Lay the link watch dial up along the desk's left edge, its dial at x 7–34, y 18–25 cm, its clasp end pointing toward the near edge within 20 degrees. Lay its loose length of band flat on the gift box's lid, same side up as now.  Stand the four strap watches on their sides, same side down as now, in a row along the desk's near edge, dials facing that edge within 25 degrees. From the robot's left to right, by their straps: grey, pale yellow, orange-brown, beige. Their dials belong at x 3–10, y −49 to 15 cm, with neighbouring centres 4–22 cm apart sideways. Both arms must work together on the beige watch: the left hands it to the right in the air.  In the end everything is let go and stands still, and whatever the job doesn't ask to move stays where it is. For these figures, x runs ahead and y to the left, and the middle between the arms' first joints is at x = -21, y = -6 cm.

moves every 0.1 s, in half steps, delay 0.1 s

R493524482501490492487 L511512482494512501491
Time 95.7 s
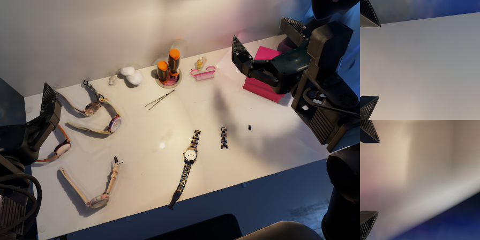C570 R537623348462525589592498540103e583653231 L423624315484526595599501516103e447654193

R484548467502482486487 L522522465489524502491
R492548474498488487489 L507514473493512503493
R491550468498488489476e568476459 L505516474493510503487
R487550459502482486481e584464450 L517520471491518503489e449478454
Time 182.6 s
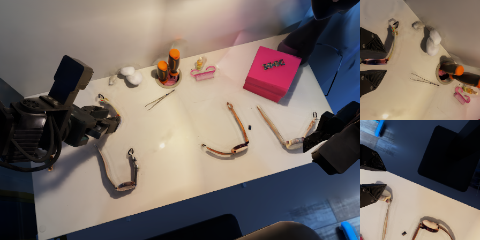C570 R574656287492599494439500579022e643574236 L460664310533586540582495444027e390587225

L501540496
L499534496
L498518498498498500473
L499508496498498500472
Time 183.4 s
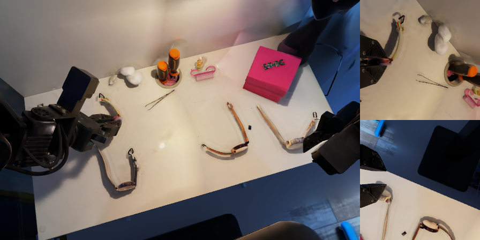C570 R574656287492599494439500579022e643574236 L460671310533586539582494444011e390590226

L498484500
L498468500
L499446504
L497436506
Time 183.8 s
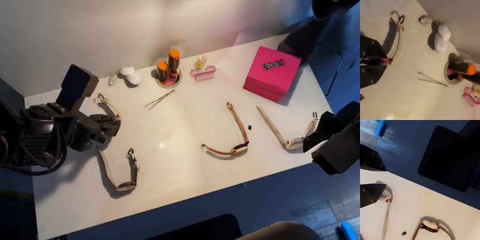C570 R574656287492599494439500579022e643574236 L460668309533587538582494444011e390589226

L497440508e496488497
L496448509e498492498
L499470504
L499488504
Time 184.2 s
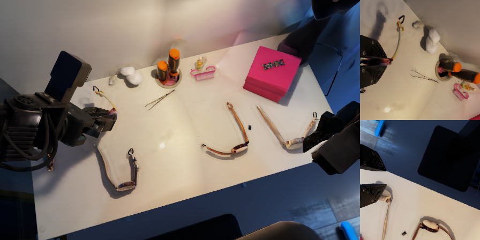C570 R574656287492599494439500579022e643574236 L460658309532587538582494443011e389586226

L497496504
L500496502
L500496502
L500496502
L500496502
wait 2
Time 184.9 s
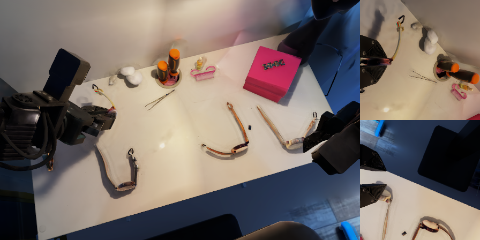C570 R574656287492599494439500579022e643574236 L460657309532586539582495444011e389586226

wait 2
L514500490500506500490
L528500479500514500490
L546500468500522500490
L560498460500528500490
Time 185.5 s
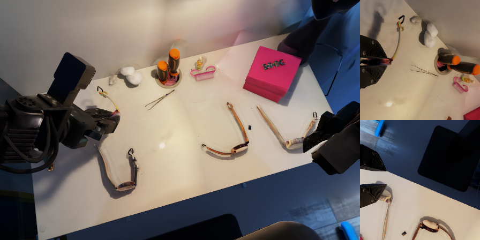C570 R574656287492599494439500579022e643574236 L463657306535586537579495438011e390586226

L548498468500522498490
L546498470500522498490
L553498463500526500490
L553498465500524500490
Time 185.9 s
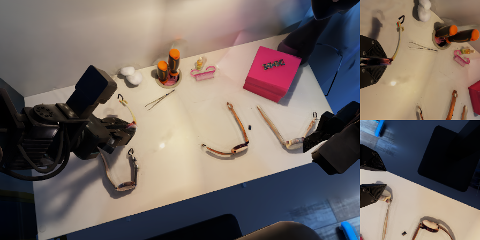C570 R574656287492599494439500579022e643574236 L473657299541586530567494426011e390586228

L553498465500524500490
L556500459500528500490
L551502462500524500490e514514523
L551502462500524500490e515516527
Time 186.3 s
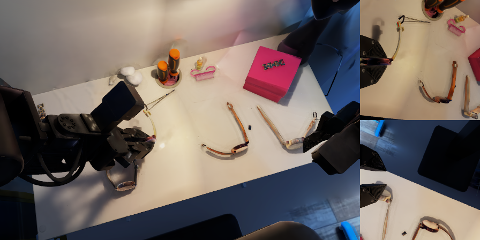C570 R574656287492599494439500579022e643574236 L484656292545586523553495415011e393586232

L560500458498528500490
L551500462498524500490
L551506464500526500490
L554514459500530500490
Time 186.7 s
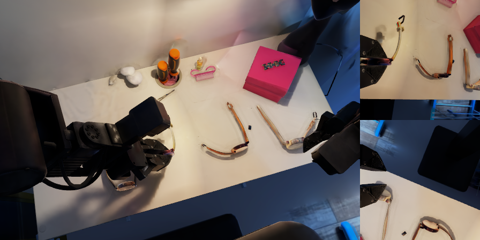C570 R574656287492599494439500579022e643574236 L494656285548586515537495407011e396588237

L540512469500520500490
L519528485500506500490
L509542494
L508542487
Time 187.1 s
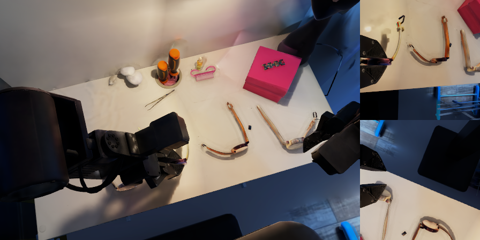C570 R574656287492599494439500579022e643574236 L500660281549586511528496404011e398590241

L506534491
L503530496
L503526494e503524496
L501522494e503522496
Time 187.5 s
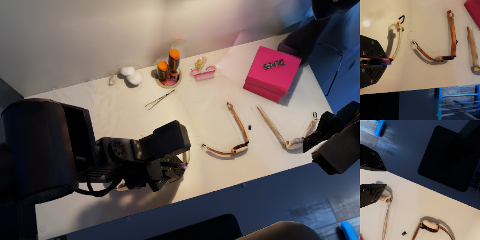C570 R574656287492599494439500579022e643574236 L500666280549586510527496404011e399594240

L505514495
L503514496
L502516498
L501518496
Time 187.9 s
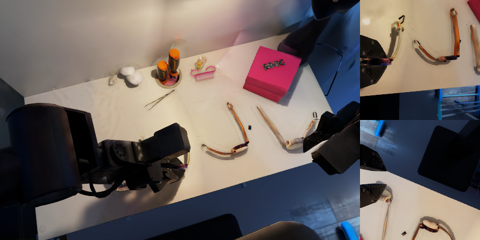C570 R574656287492599494439500579022e643574236 L500669280549586510527496404011e399596240

L501516496
L501510496
L500506498
L500504500498500500517
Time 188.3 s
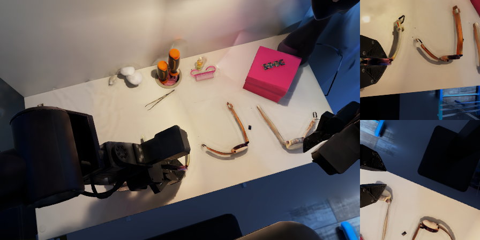C570 R574656287492599494439500579022e643574236 L500671280549586510527496404011e399597240

L500504498498500500517
L500504498498500500514
L502502498498502500506
hold
